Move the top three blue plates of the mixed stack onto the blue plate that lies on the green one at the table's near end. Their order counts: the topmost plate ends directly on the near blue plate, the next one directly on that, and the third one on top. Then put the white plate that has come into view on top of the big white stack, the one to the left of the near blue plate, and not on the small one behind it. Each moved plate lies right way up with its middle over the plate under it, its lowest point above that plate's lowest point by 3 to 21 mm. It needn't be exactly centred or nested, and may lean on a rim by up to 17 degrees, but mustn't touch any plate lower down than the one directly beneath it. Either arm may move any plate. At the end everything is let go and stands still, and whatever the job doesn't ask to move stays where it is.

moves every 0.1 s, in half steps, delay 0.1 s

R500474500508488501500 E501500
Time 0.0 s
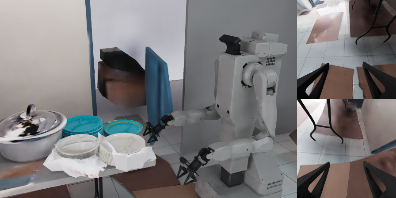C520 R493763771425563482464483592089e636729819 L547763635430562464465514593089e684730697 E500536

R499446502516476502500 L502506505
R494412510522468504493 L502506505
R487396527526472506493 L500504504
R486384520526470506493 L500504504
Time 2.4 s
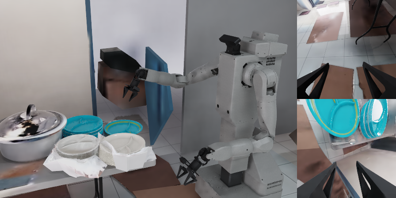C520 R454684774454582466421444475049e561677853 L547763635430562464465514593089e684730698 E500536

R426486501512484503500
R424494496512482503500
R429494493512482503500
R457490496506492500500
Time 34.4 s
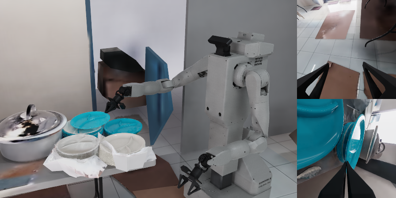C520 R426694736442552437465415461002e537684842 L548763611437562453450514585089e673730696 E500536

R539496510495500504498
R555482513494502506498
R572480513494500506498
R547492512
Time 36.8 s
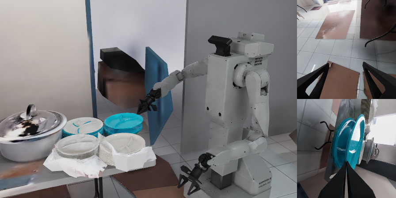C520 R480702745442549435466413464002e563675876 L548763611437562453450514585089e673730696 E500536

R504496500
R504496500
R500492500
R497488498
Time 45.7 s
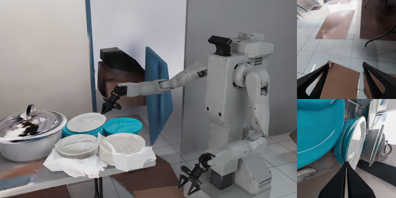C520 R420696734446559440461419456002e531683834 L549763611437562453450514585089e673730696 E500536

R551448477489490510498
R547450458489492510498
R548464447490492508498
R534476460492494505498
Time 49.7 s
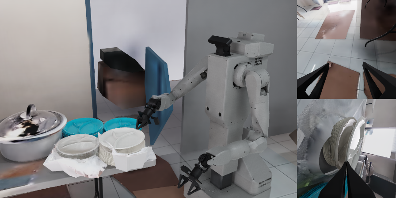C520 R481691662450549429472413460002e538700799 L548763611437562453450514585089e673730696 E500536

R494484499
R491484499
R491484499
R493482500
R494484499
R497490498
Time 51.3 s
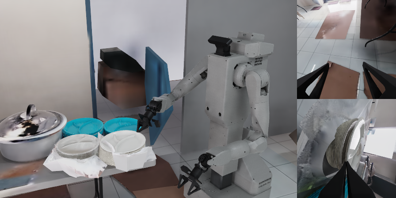C520 R482696661450552431470415457002e538700797 L548763611437562453450514585089e673730696 E500536

R502502497512500491514
R500500496518498485512
R499492497523498481523
R503488499526500481514
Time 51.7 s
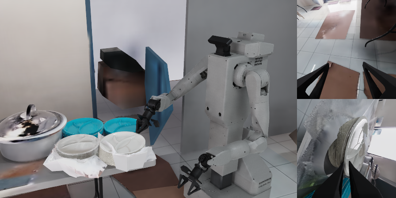C520 R482696661454562436465421449016e535697794 L548763611437562453450514585089e673730696 E500536

R507482504529500480522
R511480505530498478516
R508466502526498481509
R503452499521500485500
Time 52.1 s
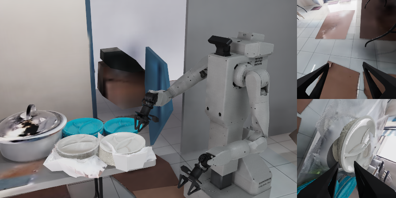C520 R482691662463578450455438436041e529689787 L548763611437562453450514585089e673730696 E500536

R511438509512500491516
R521430520505498496516
R532440536502498497521
R531456549504500498514e474466547
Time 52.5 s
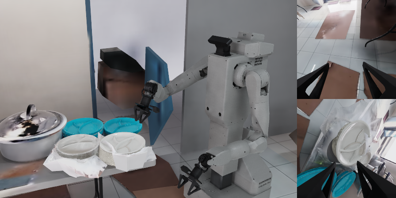C520 R485676663466582454453443432059e523681782 L548763611437562453450514585089e673730696 E500536

R518484536504500498507e479474539
R504502521
R496506510
R505514503
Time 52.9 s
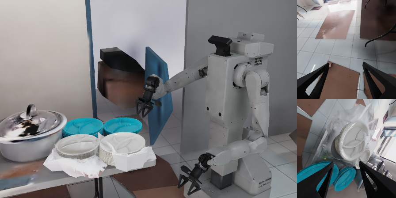C520 R487670668466582454453443433069e520677788 L548763611437562453450514585089e673730696 E500536

R507518504505500496500
R507516504
R503512502
R502506501
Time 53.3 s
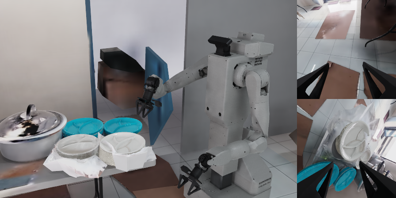C520 R488672669467583455453444432069e520677788 L548763611437562453450514585089e673730696 E500536

R502504501
hold
hold
hold
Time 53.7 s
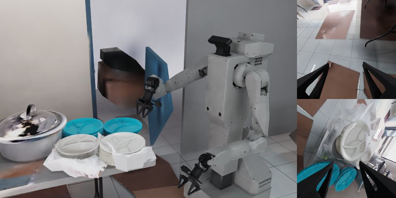C520 R488672669467583455452445432069e520677788 L548763611437562453450514585089e673730696 E500536

hold
hold
hold
hold
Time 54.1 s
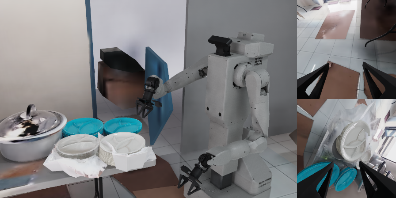C520 R488672669467583455452445432069e520677788 L548763611437562453450514585089e673730696 E500536

hold
hold
hold
hold
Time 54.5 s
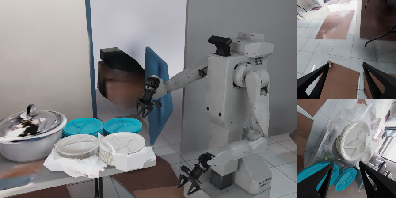C520 R488672669467583456452445432069e520677788 L548763611437562453450514585089e673730696 E500536

hold
hold
hold
hold
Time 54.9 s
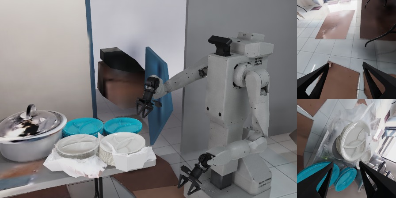C520 R488672669467583456452445432069e520677788 L548763611437562453450514585089e673730696 E500536

done
